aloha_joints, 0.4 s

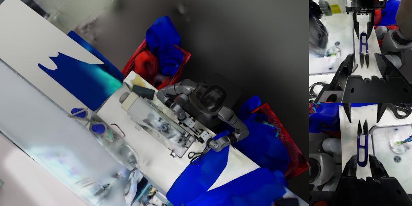R joints -46 -39 53 -42 59 70 -2, 150 29 51, 4 62 -79, 100 -9 -2, 26. L joints -1 64 -6 -27 -21 13 -73, 158 104 79, -8 -76 -64, -100 9 1, 49. Camera 373 -112 1451, -14 -11 -98, -62 79 0
[-0.020, 1.116, -0.111, -0.465, -0.362, 0.219, -1.274, 0.60, -0.810, -0.682, 0.924, -0.725, 1.025, 1.220, -0.030, 0.31]

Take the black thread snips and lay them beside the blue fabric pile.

[-0.022, 1.115, -0.101, -0.455, -0.368, 0.210, -1.271, 0.61, -0.817, -0.685, 0.916, -0.725, 1.024, 1.199, -0.021, 0.00]
